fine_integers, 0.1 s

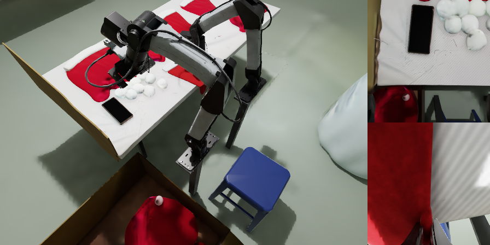R 265 -141 26, -19 5 -98, -29 -96 1, 8. L 279 282 295, 45 2 -89, 1 -100 -1, 98. Camera -201 572 800, 35 -43 -83, -77 -64 0
26483,-14102,2592,-30708,4508,3063,845,27873,28210,29472,-30425,-132,-7173,9820

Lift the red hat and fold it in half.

26620,-14214,4385,-30728,4442,84,0,28388,25200,27263,-30751,3114,-7128,9820
